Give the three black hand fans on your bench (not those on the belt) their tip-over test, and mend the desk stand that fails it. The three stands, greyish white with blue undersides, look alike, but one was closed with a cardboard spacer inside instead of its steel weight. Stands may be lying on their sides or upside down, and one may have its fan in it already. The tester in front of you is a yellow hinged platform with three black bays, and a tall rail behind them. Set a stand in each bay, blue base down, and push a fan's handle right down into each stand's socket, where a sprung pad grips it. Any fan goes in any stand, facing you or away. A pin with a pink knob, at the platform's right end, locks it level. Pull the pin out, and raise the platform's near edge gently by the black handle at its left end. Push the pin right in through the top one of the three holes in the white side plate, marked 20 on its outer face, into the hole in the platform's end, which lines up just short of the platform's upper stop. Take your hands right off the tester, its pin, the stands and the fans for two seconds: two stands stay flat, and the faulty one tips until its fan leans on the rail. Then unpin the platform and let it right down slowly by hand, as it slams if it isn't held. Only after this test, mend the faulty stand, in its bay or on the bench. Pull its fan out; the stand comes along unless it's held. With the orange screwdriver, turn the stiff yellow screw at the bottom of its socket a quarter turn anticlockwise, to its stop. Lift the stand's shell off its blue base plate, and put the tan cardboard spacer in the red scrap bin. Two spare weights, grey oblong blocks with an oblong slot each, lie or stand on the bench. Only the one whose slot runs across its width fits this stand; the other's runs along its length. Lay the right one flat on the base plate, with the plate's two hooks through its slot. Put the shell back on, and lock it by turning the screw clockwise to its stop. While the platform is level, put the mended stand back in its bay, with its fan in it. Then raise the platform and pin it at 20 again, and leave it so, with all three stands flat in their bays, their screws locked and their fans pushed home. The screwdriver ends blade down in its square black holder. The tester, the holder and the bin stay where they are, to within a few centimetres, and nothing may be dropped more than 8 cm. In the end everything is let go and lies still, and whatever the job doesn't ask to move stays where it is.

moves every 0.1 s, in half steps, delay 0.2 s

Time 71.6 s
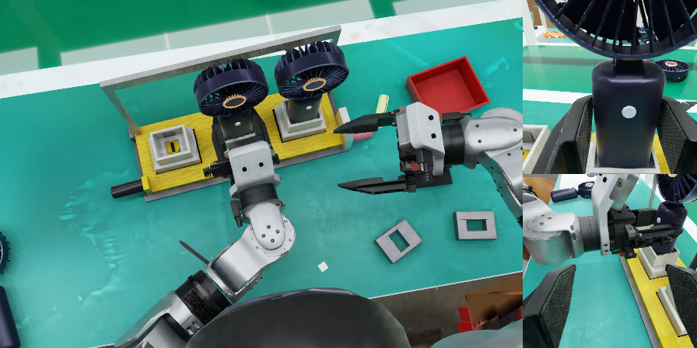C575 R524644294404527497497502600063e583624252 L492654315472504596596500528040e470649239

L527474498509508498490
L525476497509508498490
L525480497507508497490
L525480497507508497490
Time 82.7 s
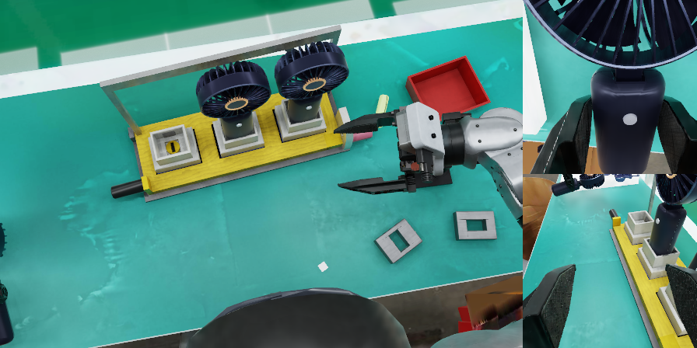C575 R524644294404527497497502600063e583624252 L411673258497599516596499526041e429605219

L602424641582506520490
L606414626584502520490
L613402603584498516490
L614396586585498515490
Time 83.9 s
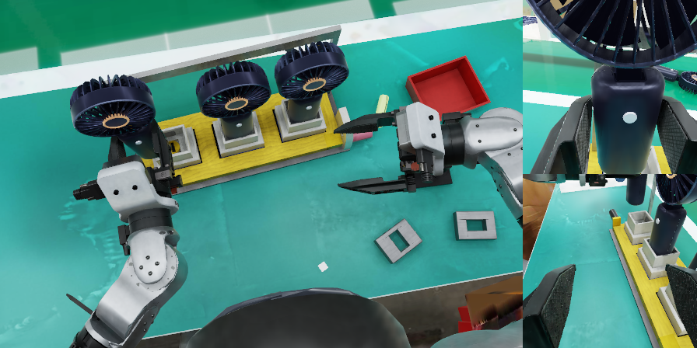C575 R524644294404527497497502600063e583624252 L464642306477506597597490523041e448644222

L511500498510502500490
L511500496507502495490
L511498496505504495490
L511496496505504495490
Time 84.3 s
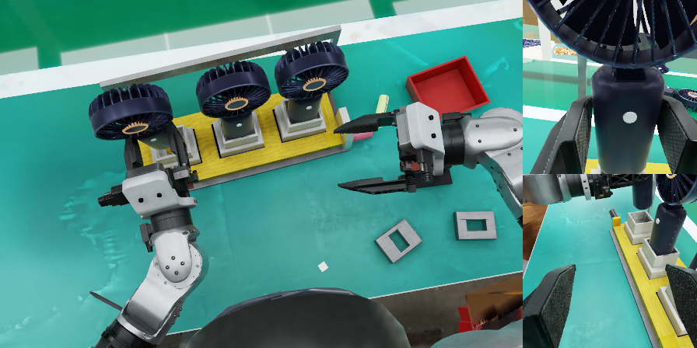C575 R524644294404527497497502600063e583624252 L467643307475494597597491524041e453647223

L511492498505502495490
L509490498505502495490
L511488498505502495490
L511486498505502495490
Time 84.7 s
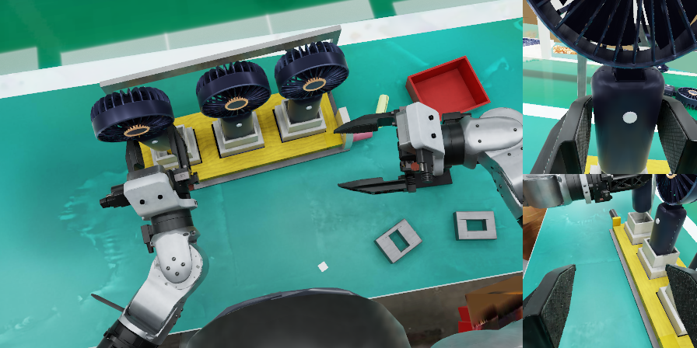C575 R524644294404527497497502600063e583624252 L467645307476494597597490524041e454647223

L511486498505502495490
L511486496505502495490
L511486496505502495490
L511486498505502495490
L509486498505502495490
L509486498505502495490
L509486498505502495490
L509486498505502495490
L509486498505502495490
L509486498505502497490
L507490497
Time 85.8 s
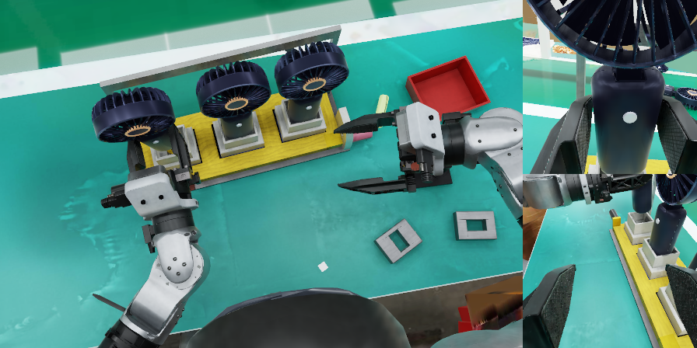C575 R524644294404527497497502600063e583624252 L467644307476494597597490524041e454647223

L504496499
hold
hold
hold
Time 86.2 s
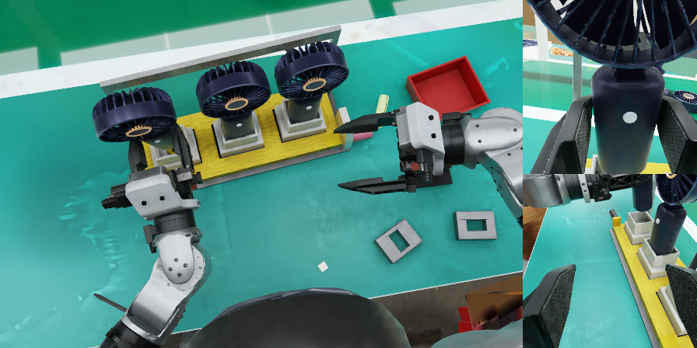C575 R524644294404527497497502600063e583624252 L468643307476493597597488523041e454647223

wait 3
L498504502
L496510501
L496518501
L498522502
L498516502
L500508500
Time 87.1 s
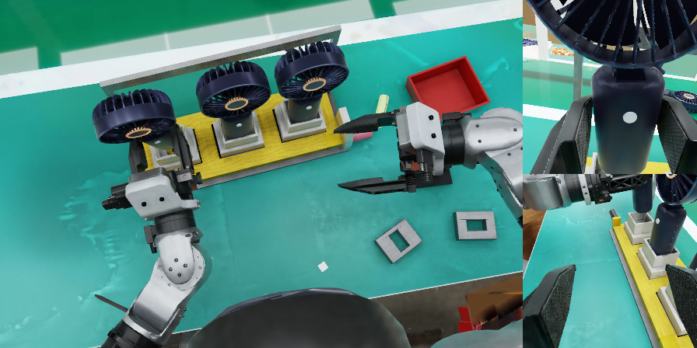C575 R524644294404527497497502600063e583624252 L468645307476492597597488523041e454647222

hold
hold
L500508500
L500512500
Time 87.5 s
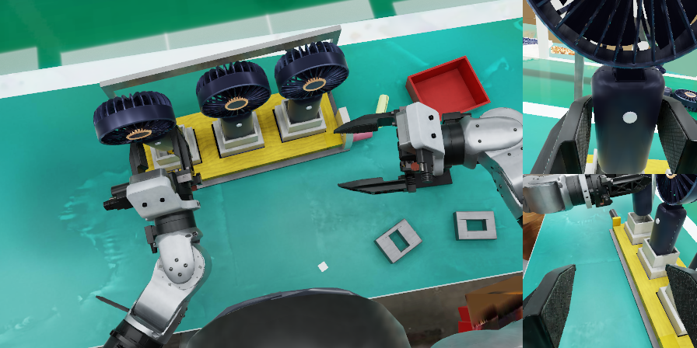C575 R524644294404527497497502600063e583624252 L468646307476492597597488523041e455648222

L500516500
L500516500
L500514498
L500510498
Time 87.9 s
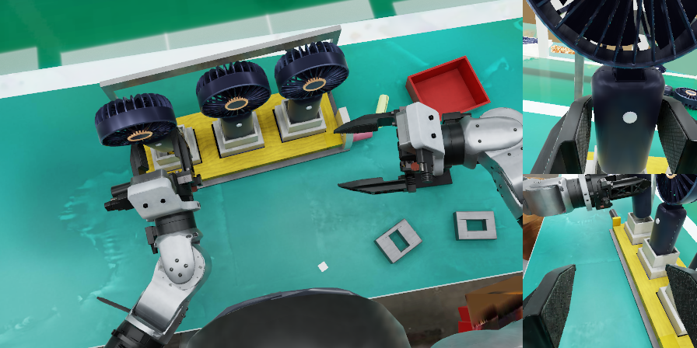C575 R524644294404527497497502600063e583624252 L468647307476492597597488523041e455648222

L497506493
L494504490
L493504486
L493498486
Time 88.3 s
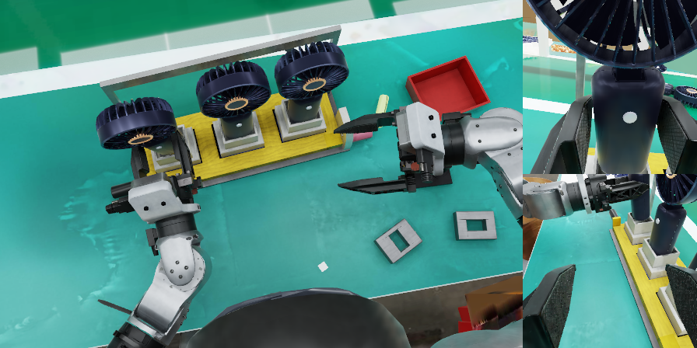C575 R524644294404527497497502600063e583624252 L467649306476492597597488523041e456648222

L497502493493498505490
L502504502488498510490
L506508511481496512490
L506512518479498514490
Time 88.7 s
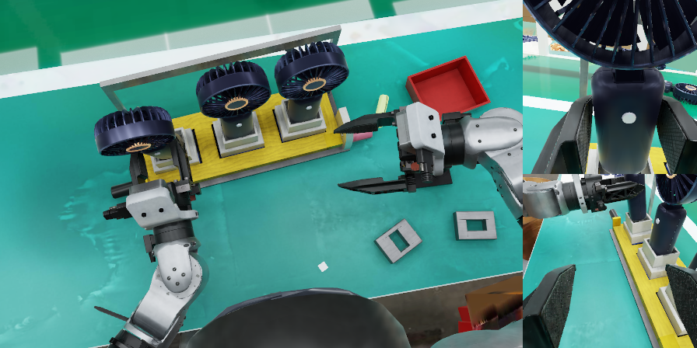C575 R524644294404527497497502600063e583624252 L467649305477494597597489522040e455648220

L506514520477498509490
L506514518478500505490
L503508513485500501490
L502506511490500498490
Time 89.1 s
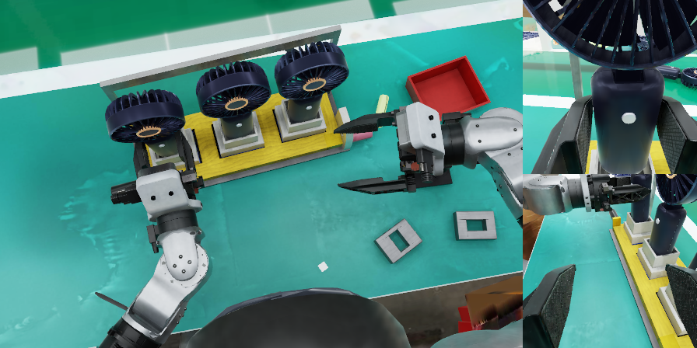C575 R524644294404527497497502600063e583624252 L469650307476502597597499524040e454647223

L499506506494498499490
L499506504
L500504502
L500506502
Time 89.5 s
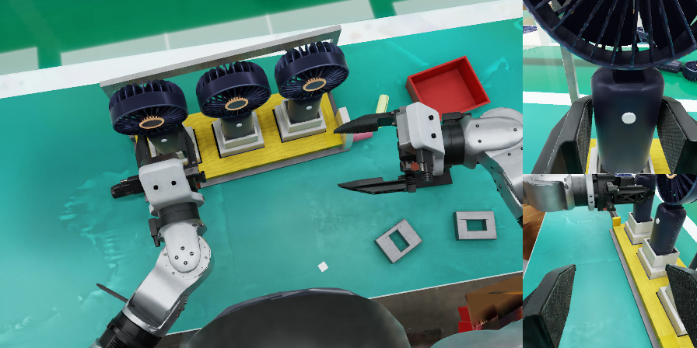C575 R524644294404527497497502600063e583624252 L469650309476506597597500524040e454647225

L500506502
L500506502
L498506502
L498506502
L498504500
L498504500
L498504502
L498504502
L498504502
L498514498494500501490
L499524496490500500490
L497534493485500501490
L498544491481500502490
L497552493483500502490
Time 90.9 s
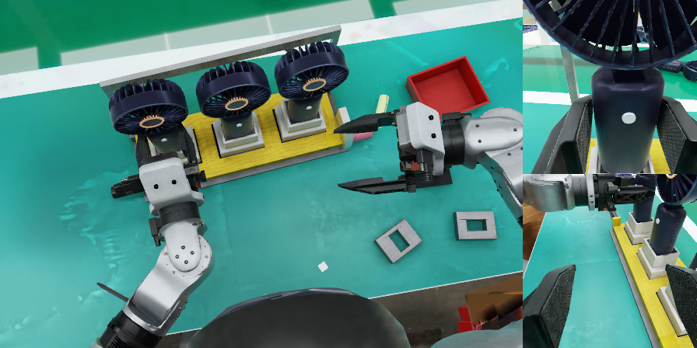C575 R524644294404527497497502600063e583624252 L469651309475507597597500525040e454647225

L497560493485500503490
L500556492485500503490
L500538492489500502490
L500534492487500503490
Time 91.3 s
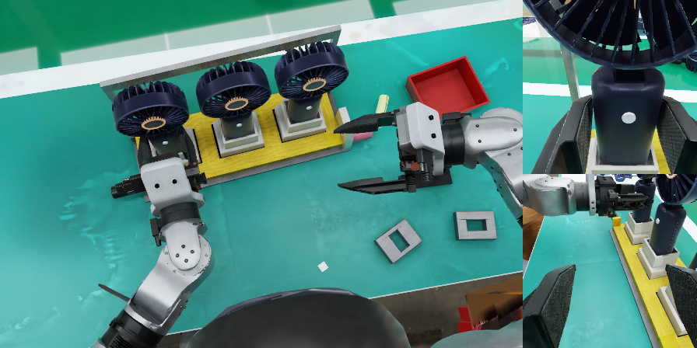C575 R524644294404527497497502600063e583624252 L469654309475510596597500525040e455647225

L500534492487500503490
L501512496495502503490
L502492500504502501490
L502494498
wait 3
R511514515506500481472 L500500498500500502524
R523530527512498462472 L500500500500500502524
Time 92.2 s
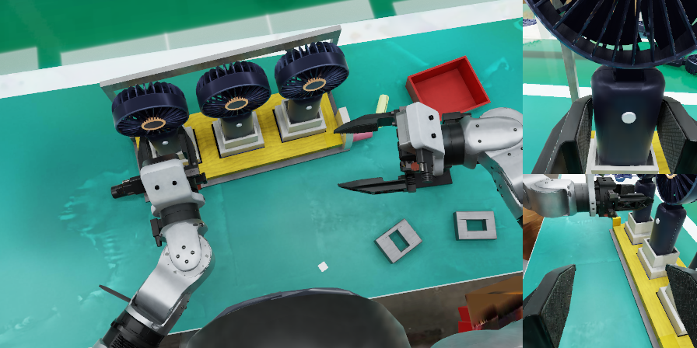C575 R524644294404527497497502600063e583624252 L469654309475508597597500525040e455648225

R544556544520498435483 L506488473500500500521
R556572553523496421500 L514476448
R565582557526496411500 L517478432499494475500
R569586558524496407500 L515486434496490452500
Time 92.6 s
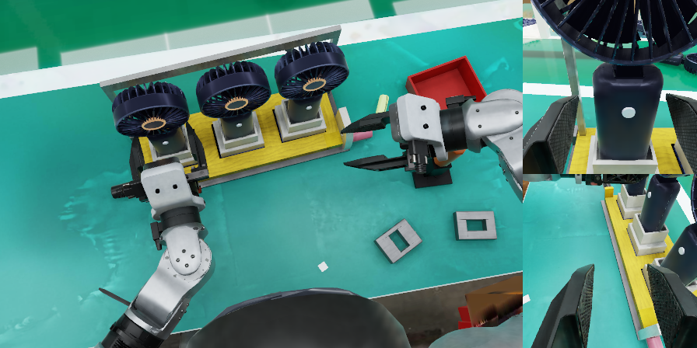C575 R528648299413549498494493600036e582621256 L469654306476509597597500525063e455648223

R564584555524496409500 L496504444493482431500
R558584554522496411500 L484510453491478420500
R539572539516498428500 L466520468492470416500
R526560530511498441500 L458528475490468416500e536504465
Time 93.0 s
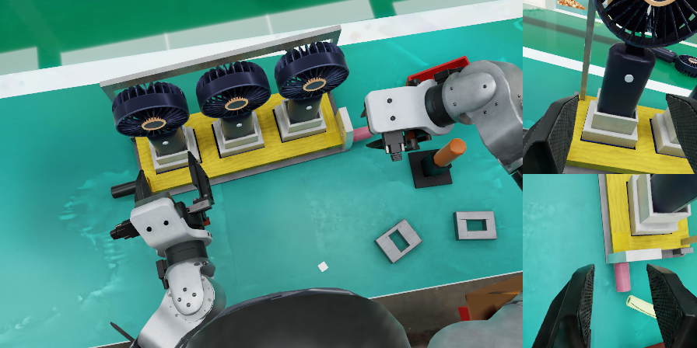C575 R537661309449586506483483597036e579617264 L470653295472520594591474532063e457647214

R517534518507500467500 L453536480490466416500e537504473
R508516510504500482500 L455538482492466416500
R509504506502502492500 L456540484494464417500
R503500505 L459542483494464417500
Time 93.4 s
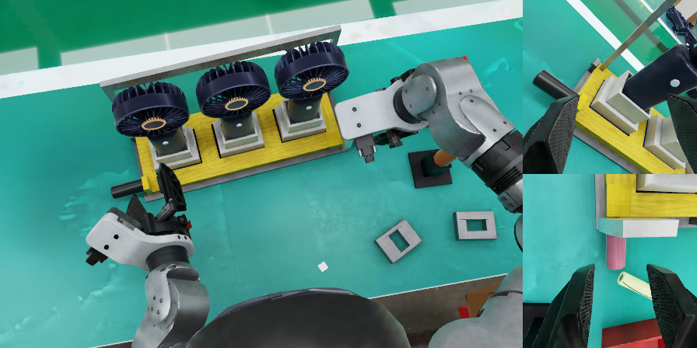C575 R540670313476597510475484596036e574618269 L463657291468540586560438551063e462648208

R499498506 L465542484493466419500
R501496506 L470540487495466421500
R501496506 L481532492496474436500
R501496506 L489526495497480450500
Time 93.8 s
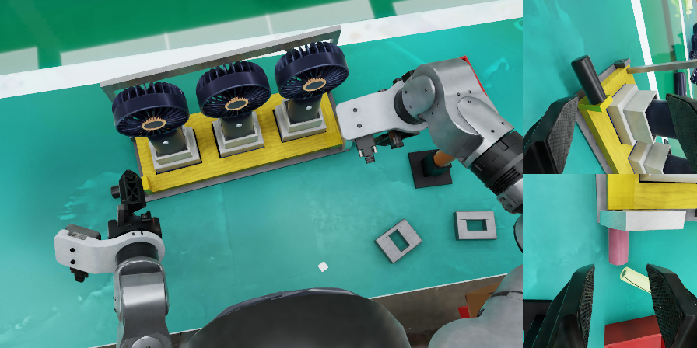C575 R541670313478597510476485596036e574618269 L455663289473556578513421560063e465649207

R501496506 L499518496496490471500
R501496506 L503512497497496485500
R501496506 L507510497497500495500
R501496506 L507508497
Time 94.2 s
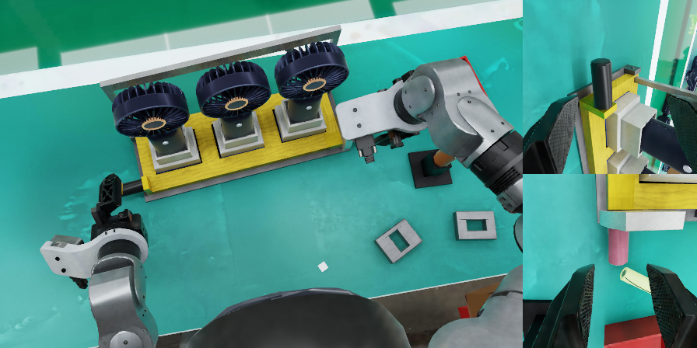C575 R541670313478597510476485596036e574618269 L452666288479562576485422560063e466649208

R501496506 L507508497
R501496506 L507506497
R501498504 L507506497
L509506498
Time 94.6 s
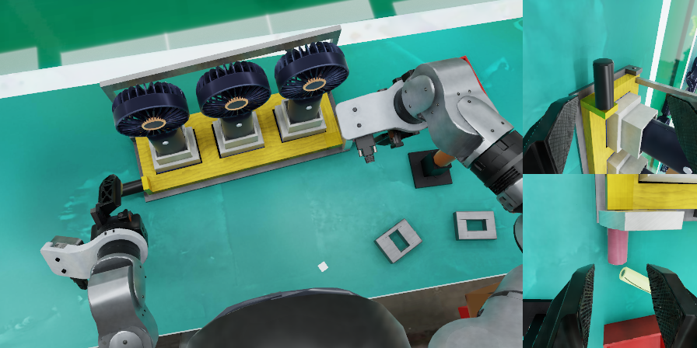C575 R541670313478597510476484596036e574618269 L452666288479562575484422560063e466649209

L509506498
L507506497
L507506497
L507506497
L507506497
R496518501 L505522507497504497485
R493536503 L502538517497504497485
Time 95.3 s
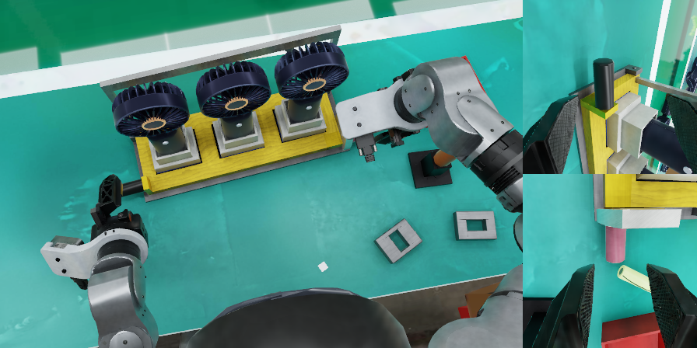C575 R541670313479597511476484596036e573618269 L452666288479562575484422560063e466649209

R493552505 L498548528498502500491
R497558503 L496550530
R498546502 L497540524
R502532500 L500530516
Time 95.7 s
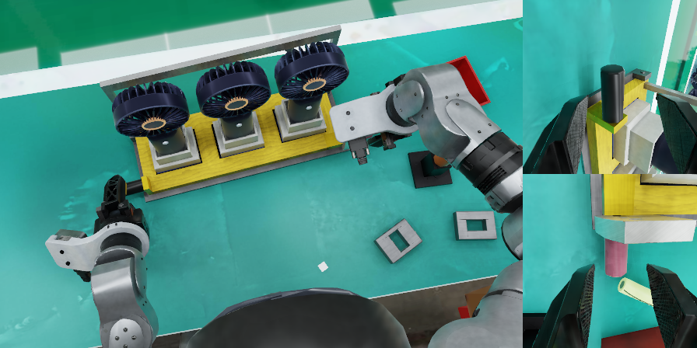C575 R540676314478597511476484596036e571620270 L451672291479563575484422561048e466650211

R502516500 L502514509e514504509
R500510498 L503506505e515504505
R500506498
R498504498
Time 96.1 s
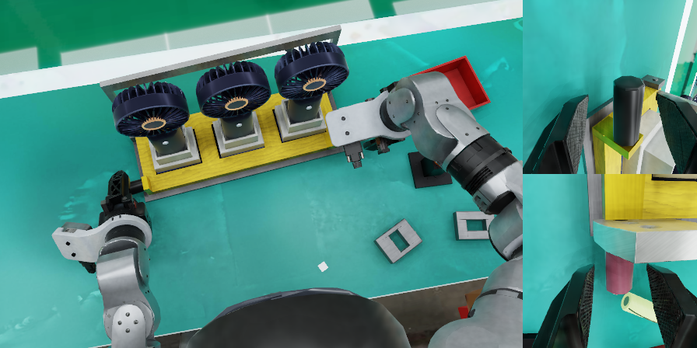C575 R540681314479597511476484596036e570623270 L452677294480564574484423562048e467651213

R498504498
hold
R498502498
R498502498
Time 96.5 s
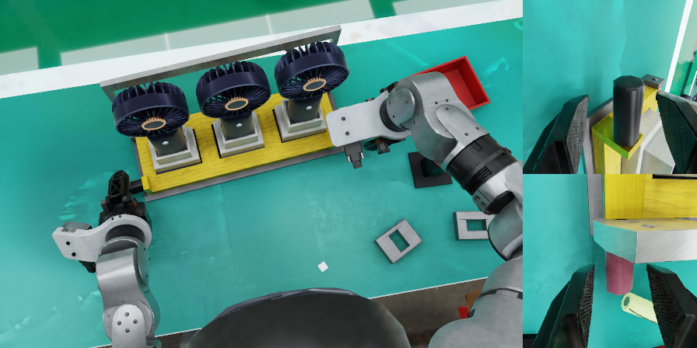C575 R540681314479597511476484596036e569623270 L451677294480564574484423562048e468651213

R498502498
R498502498
R498502498
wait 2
R498502498500498500464
R498502498500500500464
R500502498500500500479
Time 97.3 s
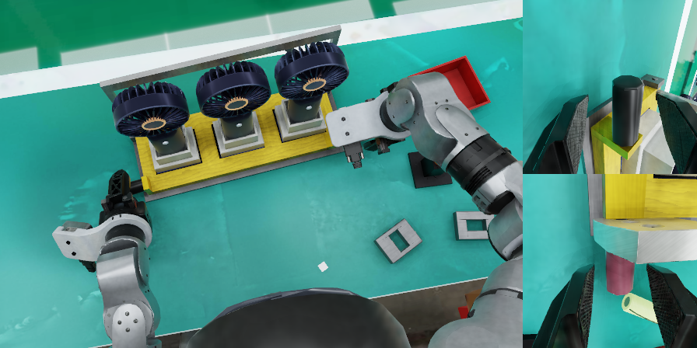C575 R540681314479597511476484596029e569623270 L451676294480564575484423562048e468651213

R498500498500500500482
R500500498500500500482
R498500498500500500482
R506500499
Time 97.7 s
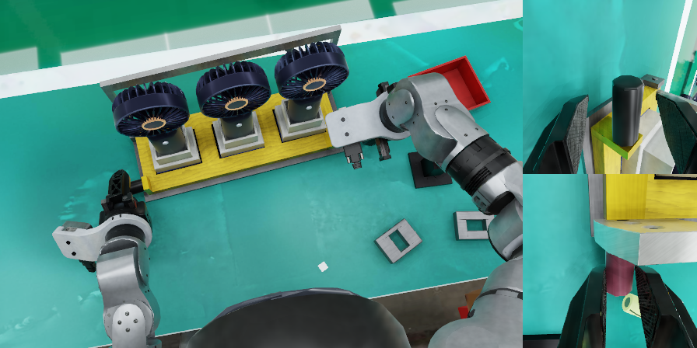C575 R540681314479597511476484596019e570623270 L451676294480564575484423562048e468651213

R516502503
R529500506
R543500509
R549500511
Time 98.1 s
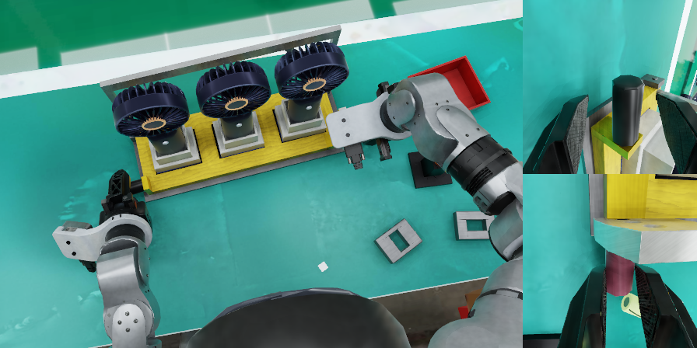C575 R540681314479597511474483595019e570623270 L451676294480564575484423562048e468651213

R545500510
R531488507
R515472505
R503462507
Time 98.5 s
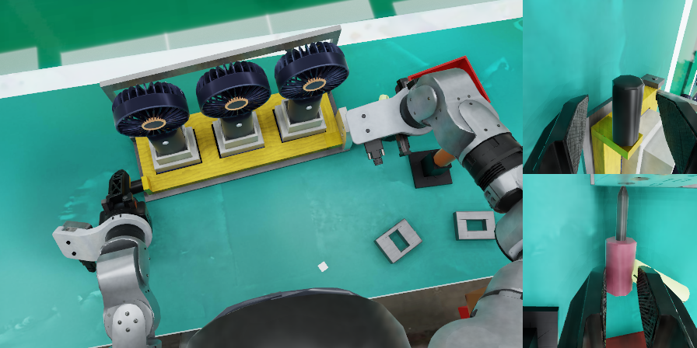C575 R548682316480597511474484595019e571622270 L451677294480564575484423562048e468651213

R496458509
R496458509502500502490
R498458508
R497470503
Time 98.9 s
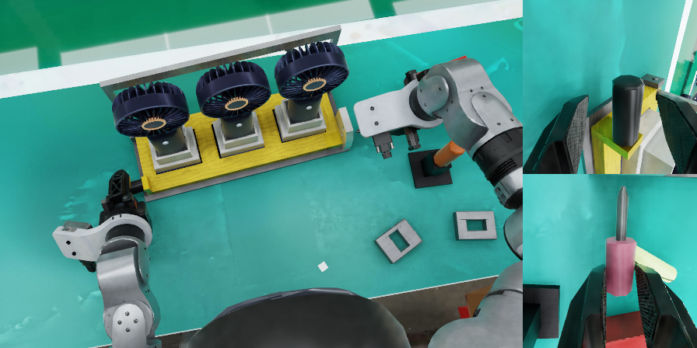C575 R549677317480597511474484595019e572619270 L451677294480564575484423562048e468651213

R493482503
R491490502
R491492502
R486492499
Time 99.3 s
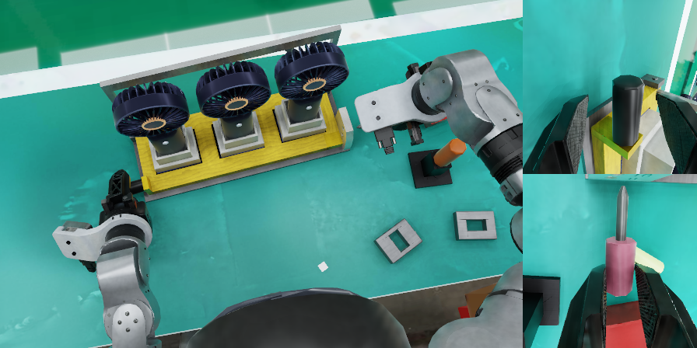C575 R549673317480597511473484595019e573618270 L451677294480564575484423562048e468651213

R484494499
R482496498
R484500499
R488500499
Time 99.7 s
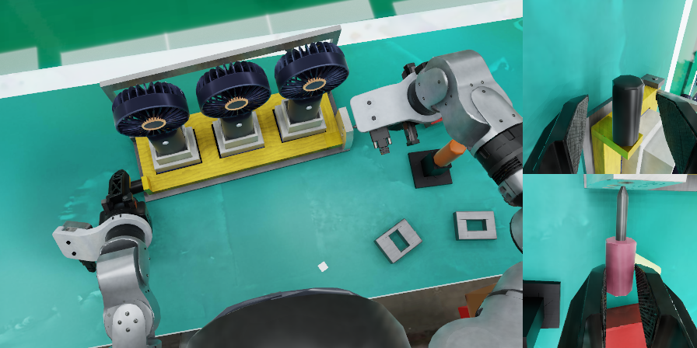C575 R547672317480597512474483595019e573618270 L451677294480564575484423562048e468651213

R488500499
R488498499
R490498500
R490496500
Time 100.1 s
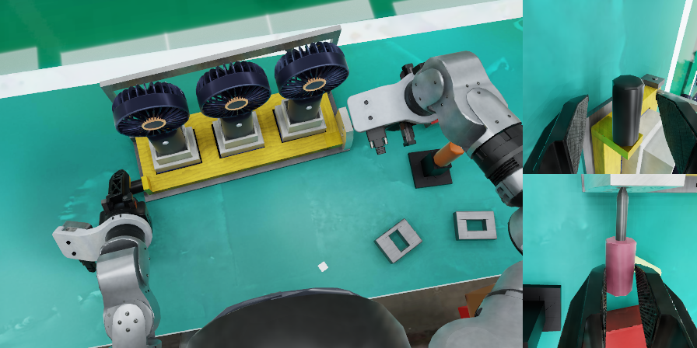C575 R546673317481597512476484596019e573618270 L451677294480564575484423562048e468651213

R490498498
R490496498
R490496500
R490496498
R490496498
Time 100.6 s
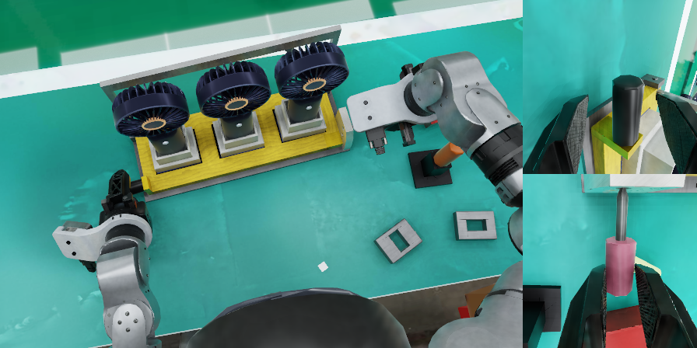C575 R546673317481597512476483596019e573618270 L451677294480564575484423562048e468651213

R490496500
R490496500
R490498498
R502498502
R513496505
R511496505
R509496504
R503494503
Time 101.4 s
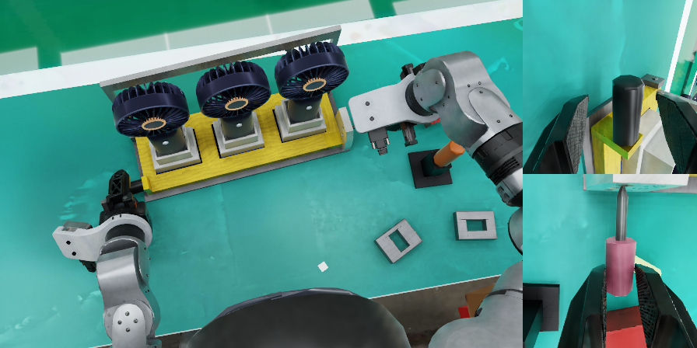C575 R547673317480597511474483595018e573618270 L451677294480564575484423562048e468651213

R502494502
R502494502
R502494502
R502494502
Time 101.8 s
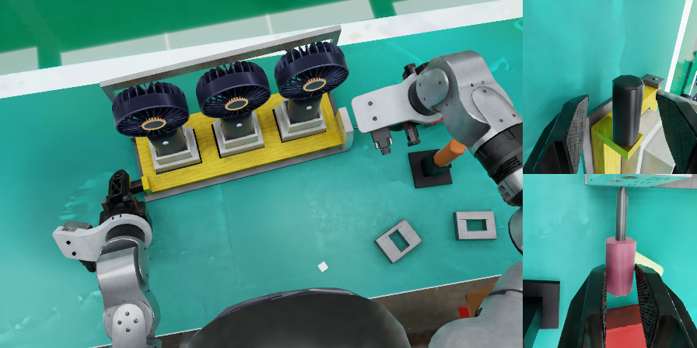C575 R548673317480597511473484595018e573618270 L451677294480564575484423562048e468651213

R502494502
R500496502
hold
hold
hold
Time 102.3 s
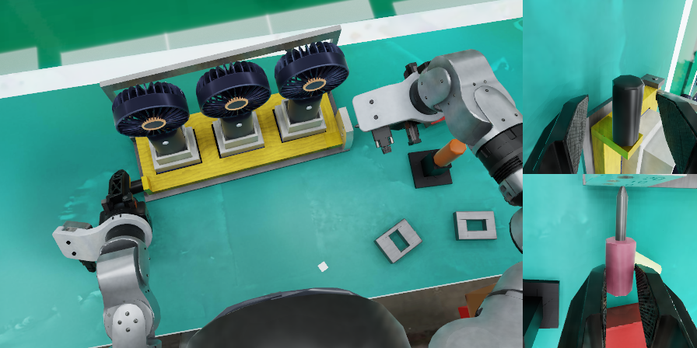C575 R548673317480597511474483595018e573618270 L451677294480564575484423562048e468651213

R500500502
R499502504
R499502504
R497502503
R492500500
R486500499
R480500496
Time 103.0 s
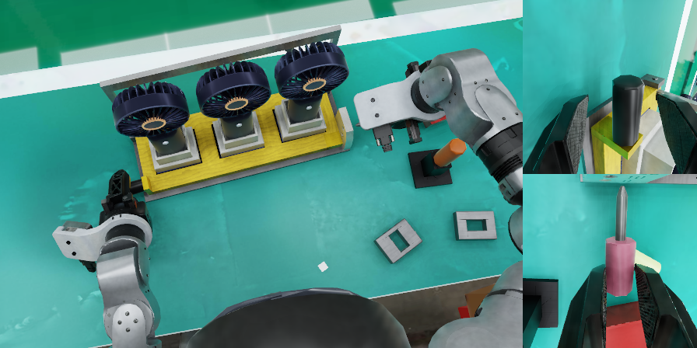C575 R548673318480597512475483595018e573618270 L451677294480564575484423562048e468651213

R479500495
R486500497
R488502497
R488502497
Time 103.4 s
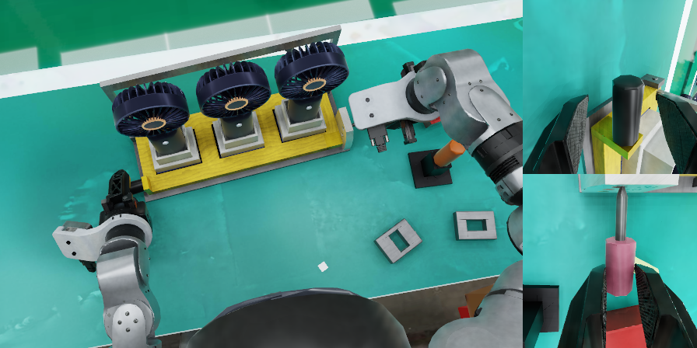C575 R546673317480597512476484596018e572618270 L451677294480564575484423562048e468651213

R488502497
R488502497
R490502498
R490502498
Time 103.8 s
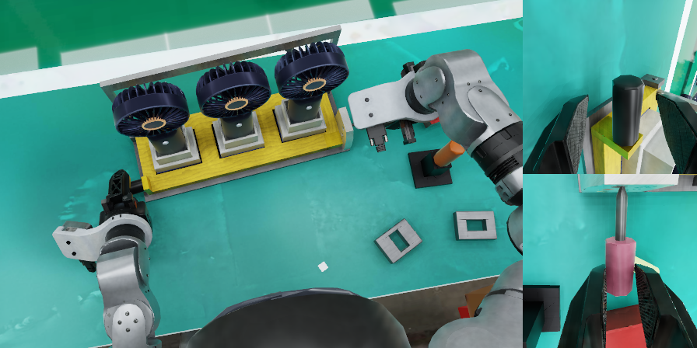C575 R546672317480597512477484596018e572618270 L451677294480564575484423562048e468651213

R488502497
R490502498
R490502498
R490502498
R490502498
R490502498
R500502500
R512500503
R515498505
R515496505
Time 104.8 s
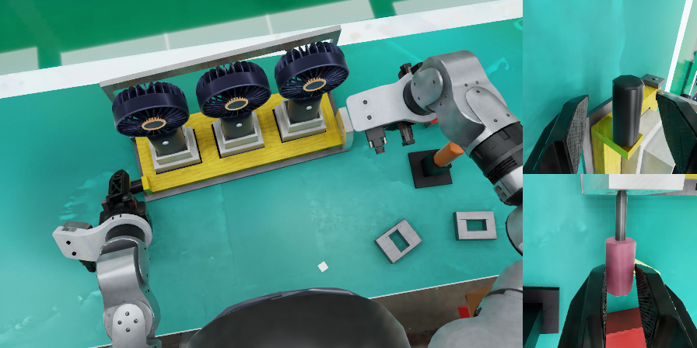C575 R546673317480597512474483595018e572618270 L451677294480564575484423562048e468651213

R513496505
R511496505500506498490
R511496505500506498490
R511496505500506498490
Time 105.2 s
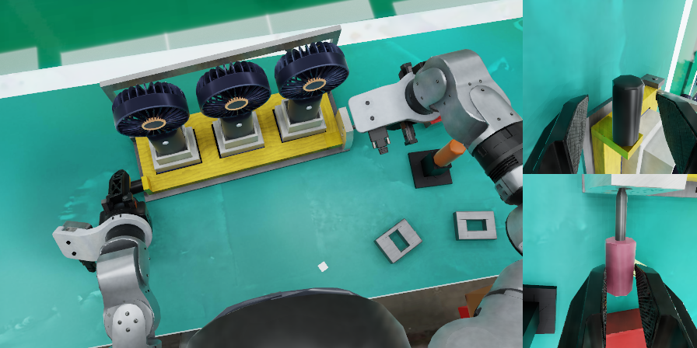C575 R546673317479597511472483595018e572618270 L451677294480564575484423562048e468651213

R511496505
R511496505
R511498505
R511498505
R511498505
R511498505
R511498505
R512498503
R512498503
R512498503
R512498503
R510498502
R510498502
R516500503
R519502506
R513500505
R503496503
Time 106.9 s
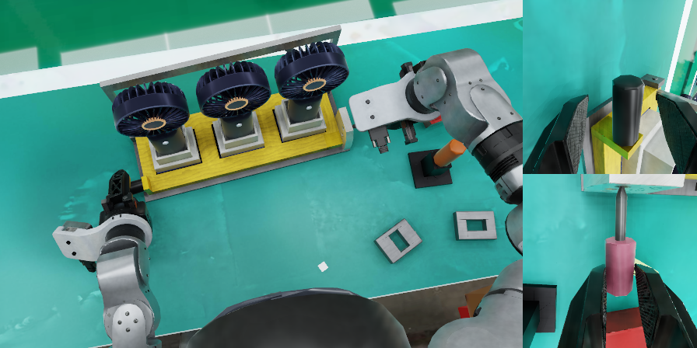C575 R547673317479597511473484595018e572618270 L451677294480564575484423562048e468651213

R494494501
R492494498
R496496499
hold
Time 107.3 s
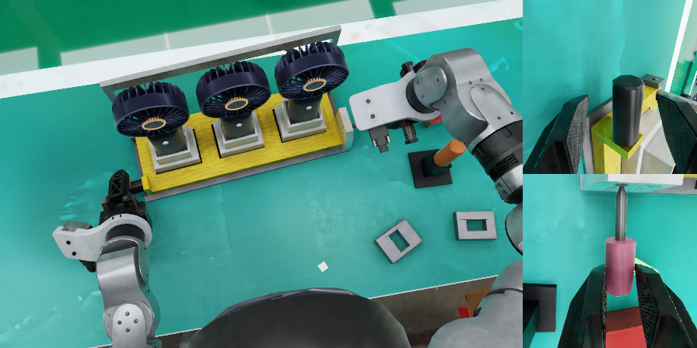C575 R546673317479597511473484595018e572618270 L451677294480564575484423562048e468651213

hold
hold
hold
hold
